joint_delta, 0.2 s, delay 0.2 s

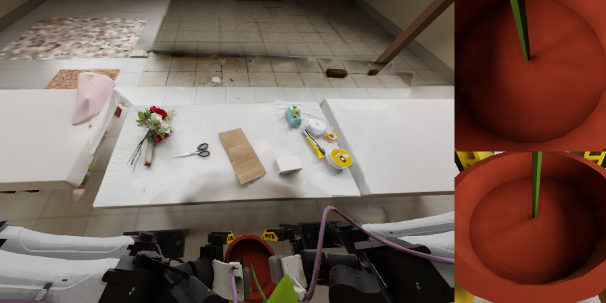R joints 106 47 22 -17 12 10, -39 -47 525, 0 76 -65, 100 1 1, 94. L joints -106 50 24 -20 -12 -12, -40 52 512, 0 -70 -71, -100 0 0, 94. Camera 65 72 971, 45 -5 -89, -4 -100 3

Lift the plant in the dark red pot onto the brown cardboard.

R386491574481333396499 L602459553503599583499
